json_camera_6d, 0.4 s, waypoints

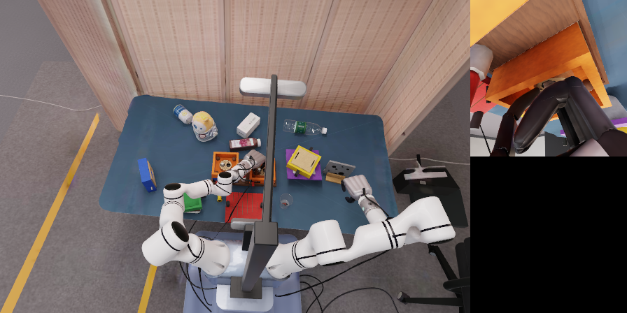R 456 156 1197, -24 44 86, -17 -90 41, 23, tips -16 93 120, -32 113 146, -32 73 91, -46 74 76, -62 80 65. L 121 68 1398, 44 64 63, 56 -74 37, 22, tips 16 91 116, 41 113 146, 35 74 84, 48 75 70, 64 78 60. Camera 1301, 1 -49 -87
{"right": {"position": [0.456, 0.156, 1.197], "rotation": [-0.955, 0.045, -0.293, -0.169, -0.895, 0.412], "gripper": 0.023, "thumb": [-0.016, 0.093, 0.120], "index": [-0.032, 0.113, 0.146], "middle": [-0.032, 0.073, 0.091], "ring": [-0.046, 0.074, 0.076], "little": [-0.062, 0.080, 0.065]}, "left": {"position": [0.121, 0.068, 1.398], "rotation": [-0.700, -0.189, 0.688, 0.561, -0.742, 0.367], "gripper": 0.022, "thumb": [0.016, 0.091, 0.116], "index": [0.041, 0.113, 0.146], "middle": [0.035, 0.074, 0.084], "ring": [0.048, 0.075, 0.070], "little": [0.064, 0.078, 0.060]}}

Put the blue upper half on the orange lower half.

{"right": {"position": [0.456, 0.156, 1.196], "rotation": [-0.955, 0.044, -0.293, -0.167, -0.896, 0.412], "gripper": 0.029, "thumb": [-0.016, 0.094, 0.119], "index": [-0.032, 0.113, 0.146], "middle": [-0.032, 0.073, 0.091], "ring": [-0.046, 0.074, 0.076], "little": [-0.062, 0.080, 0.065]}, "left": {"position": [0.109, 0.049, 1.378], "rotation": [-0.701, -0.189, 0.688, 0.560, -0.742, 0.368], "gripper": 0.033, "thumb": [0.016, 0.091, 0.115], "index": [0.041, 0.112, 0.145], "middle": [0.035, 0.074, 0.084], "ring": [0.048, 0.075, 0.070], "little": [0.064, 0.078, 0.060]}}
